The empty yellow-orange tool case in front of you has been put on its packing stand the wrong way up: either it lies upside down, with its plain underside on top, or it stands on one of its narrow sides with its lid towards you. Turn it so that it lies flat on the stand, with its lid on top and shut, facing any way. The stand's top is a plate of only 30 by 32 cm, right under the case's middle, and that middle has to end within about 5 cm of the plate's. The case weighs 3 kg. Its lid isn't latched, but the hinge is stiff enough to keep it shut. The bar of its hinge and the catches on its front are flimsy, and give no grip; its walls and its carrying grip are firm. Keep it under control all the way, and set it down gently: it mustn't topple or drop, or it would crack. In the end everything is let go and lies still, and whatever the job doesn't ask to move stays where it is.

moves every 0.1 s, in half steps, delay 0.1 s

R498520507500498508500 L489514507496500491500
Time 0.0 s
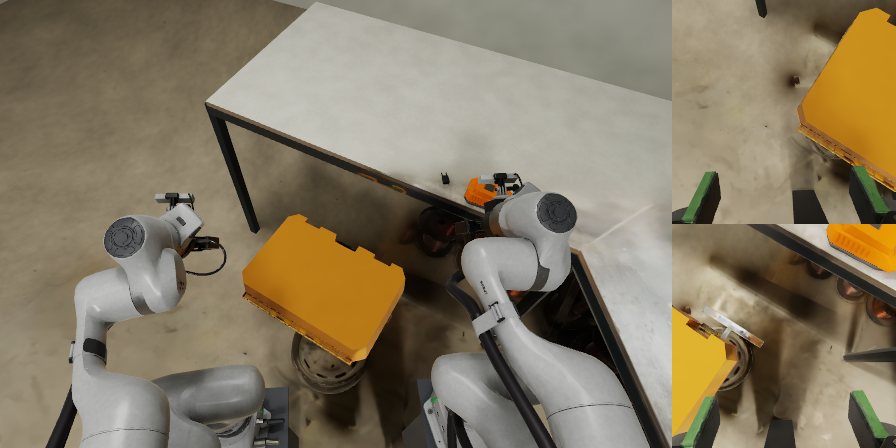C556 R587714389496587549600500507090e584671238 L407716380497588547600501504091e432670232

R497540513502494514500 L477526516494500483500
R493566520505490526500 L468546529489502472500
R486582526506484531500 L463558542484504463500
R483572523506486530500 L472548544485504467500
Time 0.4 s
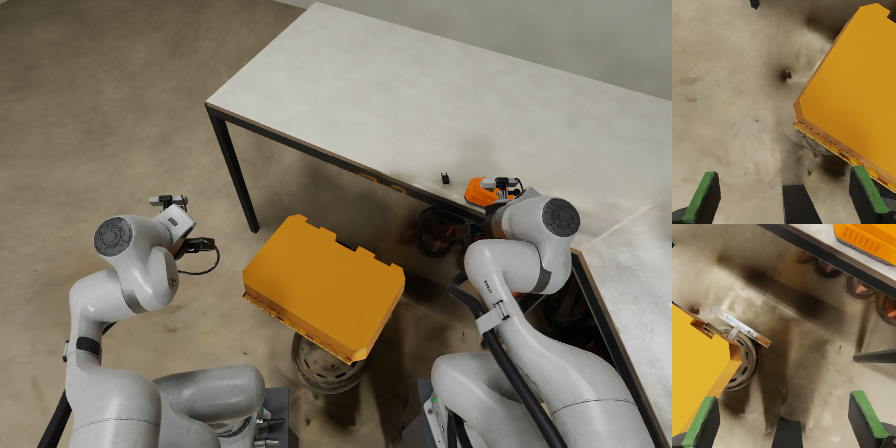C556 R588720390490587549599506509090e586671239 L404721381503590544600493506091e429667235

R478576520506484530500 L475552554485504467500
R475578517506484531500 L476556560485504465500
R477566516505486528500 L481548554488504468500
R476572510506486530500 L482556556488504468500
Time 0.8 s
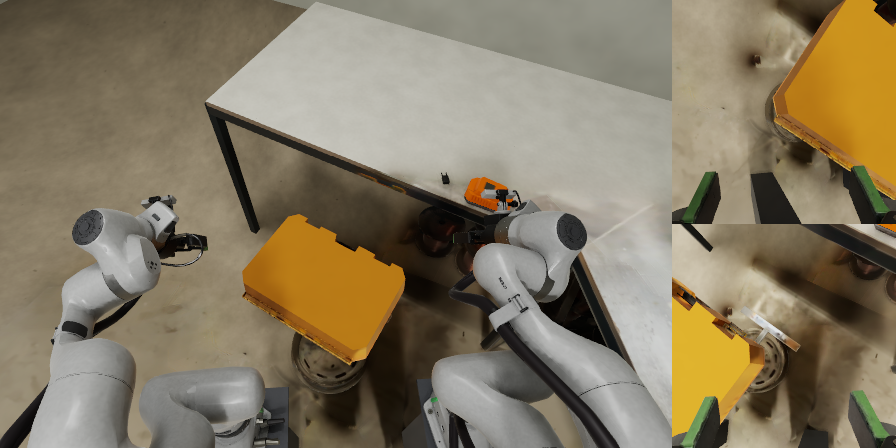C556 R586732392474584549597521515090e593669241 L400730385520591537597476506091e422657247

R473574509506486531500 L482562558485504467500
R477568508507488527500 L485556555488504470500
R474572503507488529500 L486562557486504469500
R471574501507488529500 L488568559486506469500
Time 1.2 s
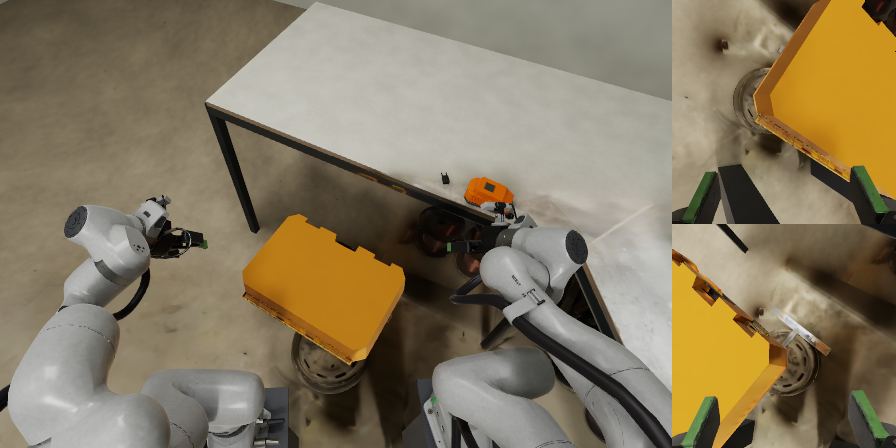C556 R583743392460578548591534521090e602668245 L398740391535588531592461508091e414650262

R473568499507488527500 L491562554486506471500
R472572497507488527500 L493568553486506469500
R476578494506490525500e482426589 L496570555484506469500
R484582494505490519500e497434592 L495566553486506471500
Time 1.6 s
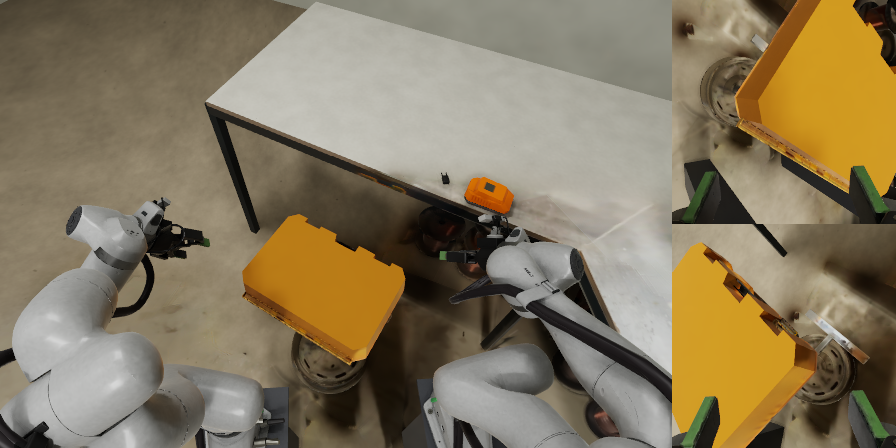C556 R577752390443568547582549528090e607666251 L398751397550583525584446510091e410646281

R488592487503490518500 L496574557484506471500
R483594482501488520500 L498578558484506471500
R477580483504490522500 L496578557485506475500
R473578484504490524500 L498584558485508475500
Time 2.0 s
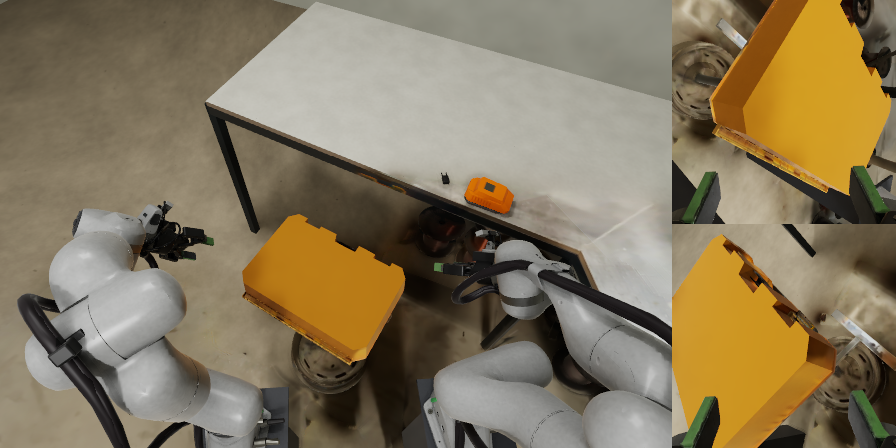C556 R573764387433560544574559533090e610659262 L400761402565574520573433514091e413646306

R473578484504490524500e572490610 L500588558485508473500
R478574485504490524500e563490616 L499584554487506472500
R480576485504488524500 L501588551486506471500
R479574483504486524500 L505590552485506467500
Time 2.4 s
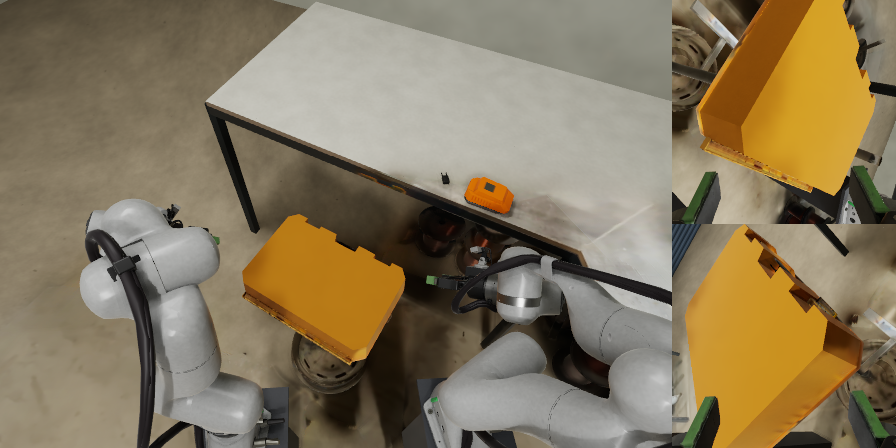C556 R567775383423549542563568537090e622659275 L401772409574566513563425519091e418655333

R481568484506488523500 L509580549487506466500
R477568481506488525500 L511582549489506466500
R472568480507488527500 L515582550489506464500
R473560482507488527500 L514572546489504466500
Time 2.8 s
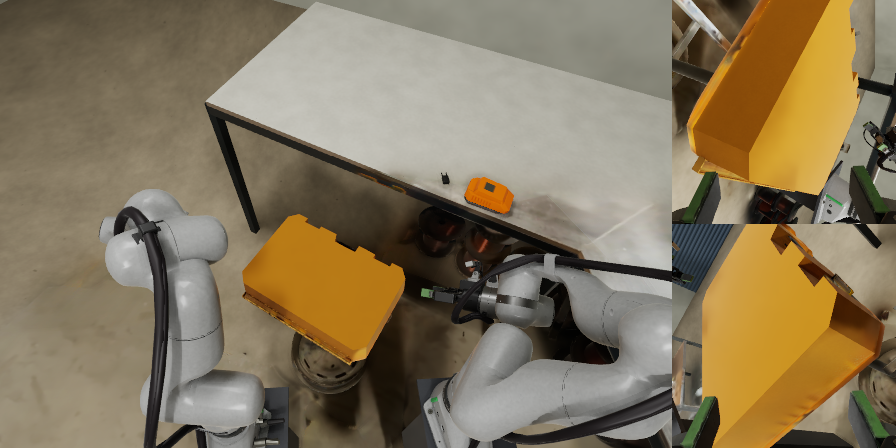C556 R563787378416539537553574541090e633664290 L404785414584554508551417525091e415669351

R464560480508488531500 L518574547489504464500
R460560479509488535500 L521574548486504462500
R463554483508490533500 L518564545487502464500
R458558480509490537500 L520566544484502463500
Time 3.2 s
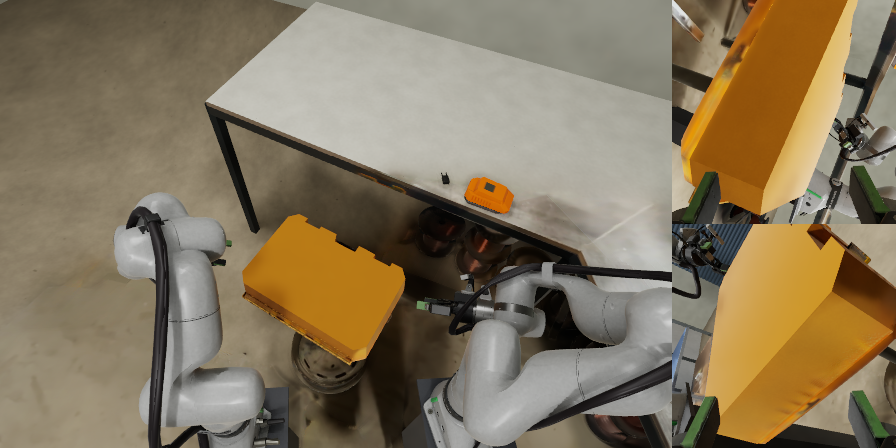C556 R559796372410528532541580545090e645676300 L408797418592540504537412529091e409685361

R455562479510490539500 L522566544484502461500
R462558481509490535500 L519556541485502465500
R459564478507490535500 L523558540484502463500
R454568475508488537500 L525560539483502459500
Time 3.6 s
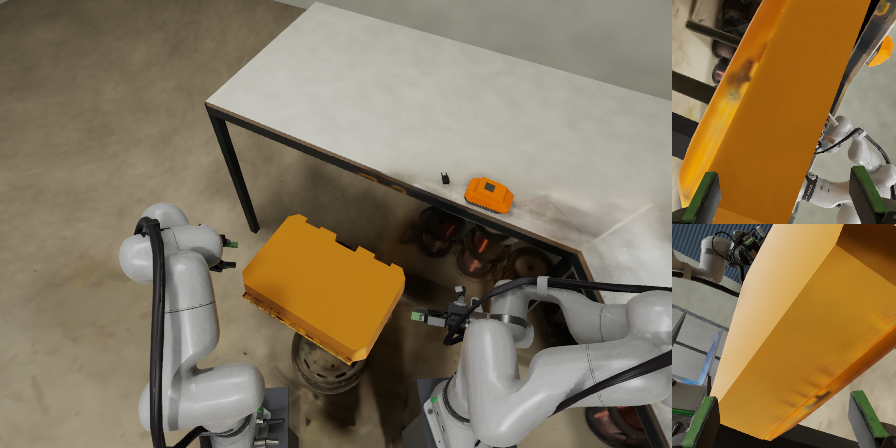C556 R553805368405514528526584548090e655693305 L412807422597524501522409535091e401702367

R461558477508488533500 L520548536487502464500
R461560475508488533500 L519548532487502464500
R463556477508490533500 L518542528487504464500
R467554476508490531500e512636513 L516536529487504466500
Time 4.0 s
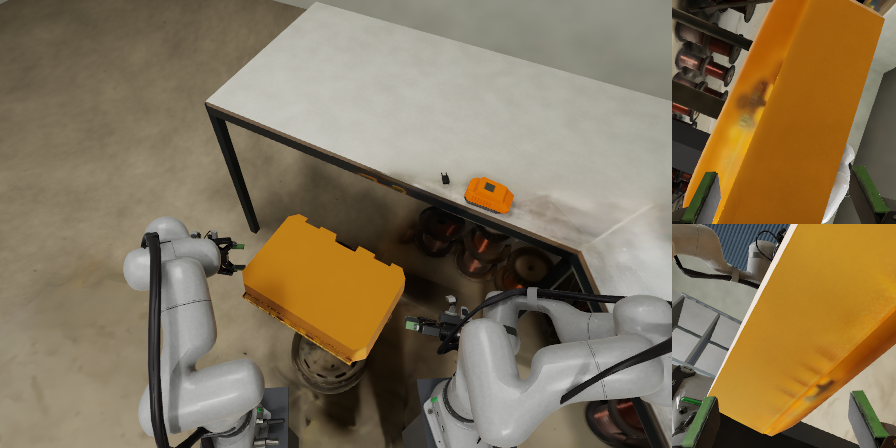C556 R548812363403499522511586550090e660710310 L417816426600508500507410542091e396719368

R475544482506492525500e507612502 L510526524491502473500
R477538483505494521500 L507520519492502477500
R482530486503494520500 L504512517493502479500
R486526485503492520500 L504506515493502479500
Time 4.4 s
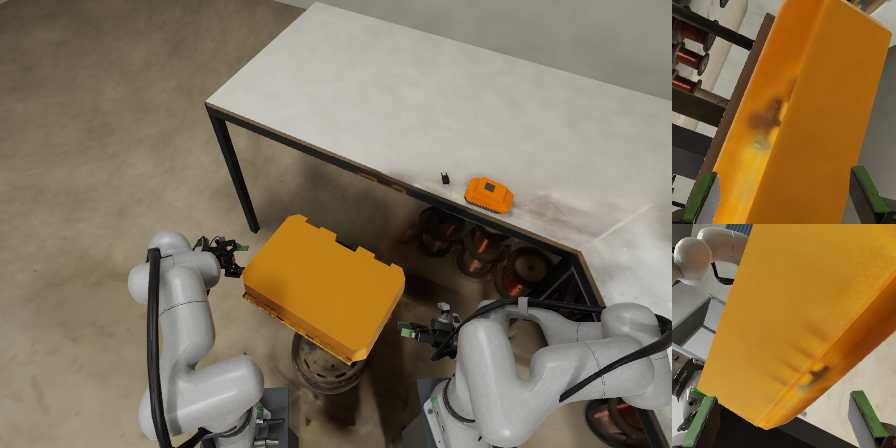C556 R544818360403489519501585553090e661724311 L420821427600496499497411546091e392734366

R488524485503492518500 L504506515493502481500
R488522485502492516500 L503506514494502483500
R488522485502492514500 L503504512494502485500
R490520484502492514500 L501504512496500485500
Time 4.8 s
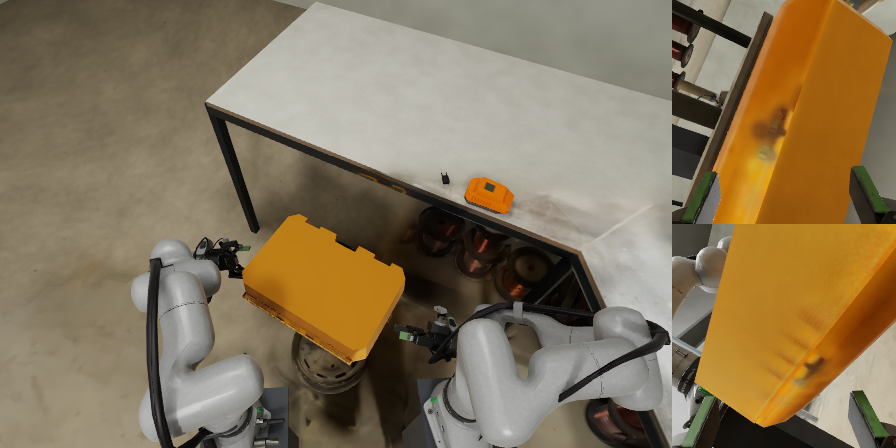C556 R542821359403483518495584553090e661732312 L421823428599489499491413549091e391742364

R489520482502492514500 L501502510496500485500
R492514486502492510500 L498498509497500488500
R495510489502494508500 L496496507498500490500
R498506490501494506500 L496492507499500494500
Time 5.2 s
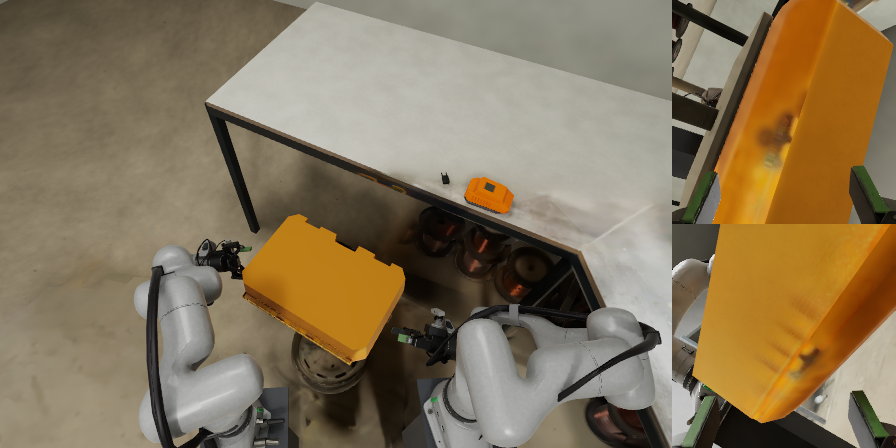C556 R540823358404479516491584554090e660736313 L422825429599485499487415551091e390748362

R501504489501494506500 L494488510
R501502489501494506500 L496488507e489512490
R501502489501496506500 L496488507
R500504492 L495492503
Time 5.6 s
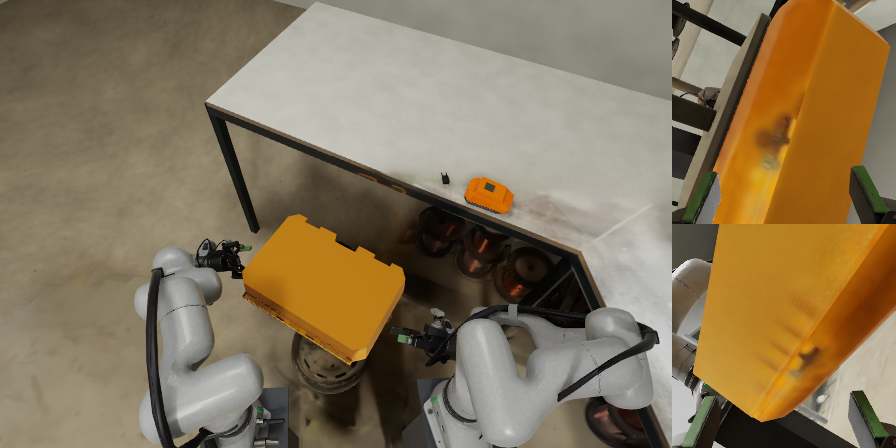C556 R540823358404478515489583554090e660737314 L422825430599483499486415551091e390749362

R499504496 L495500497
L499502494
L503502495
L503502497
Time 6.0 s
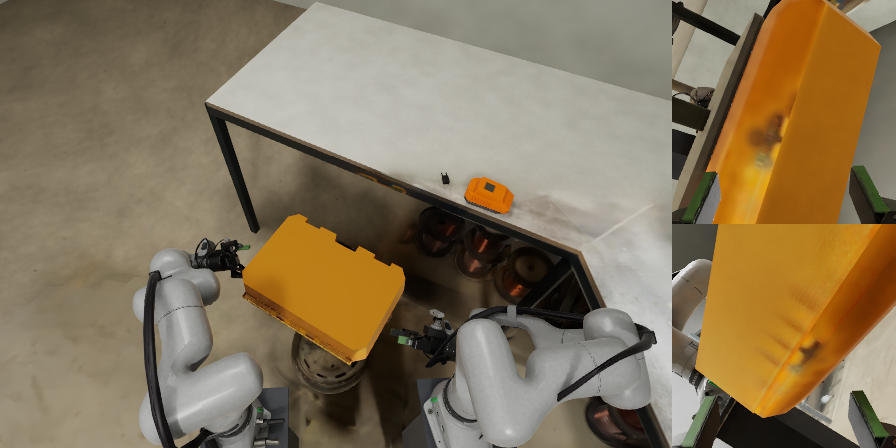C556 R540824357404476514487583554090e660739314 L421824430598482500485415551091e389750361

hold
hold
hold
hold
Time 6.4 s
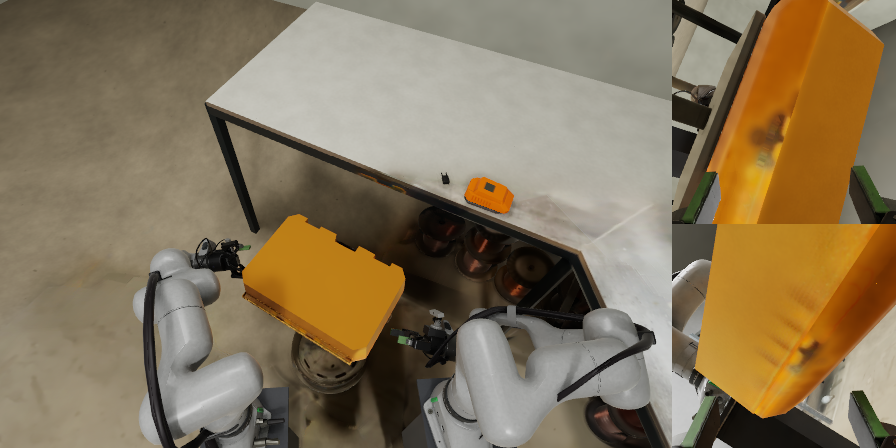C556 R540824357404476514487583554090e660739314 L422824430598482499485415551091e389750361

R476508502 L530508496503504497500
R452516506 L558518491507506494500
R442522509 L568522491508506492500
R427524515 L579518488510508491500
R421520520 L581512485514508492500
